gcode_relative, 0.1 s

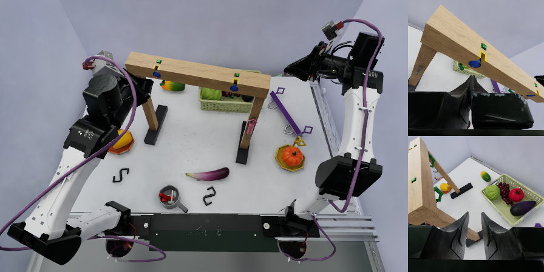R 401 -253 399, 55 82 -16, 76 -57 -32, 22. L 323 176 412, 97 -20 -14, -7 -77 63, 0. Camera -172 21 944, 51 -1 -86, 0 -100 1

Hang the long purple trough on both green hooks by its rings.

T1 G91 G1 X2.6 Y-3.4 Z-7.4 A-0.3 B2.2 C-0.3 S21.1
